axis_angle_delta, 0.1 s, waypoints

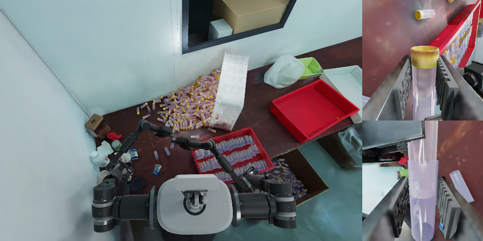R 492 109 140, 31 83 -46, -9 -46 -88, 26. L 545 110 143, -6 -75 -66, -14 -65 75, 21. Camera -93 48 1462, 51 0 -86, -2 -100 -1

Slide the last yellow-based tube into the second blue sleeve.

right position: 0.1 -0.2 -0.3; rotation: -0.56 -0.75 -0.35 0.4; gripper: 2.2
left position: 0.1 -0.1 0.1; rotation: 0.81 -0.56 0.20 0.4; gripper: 3.1
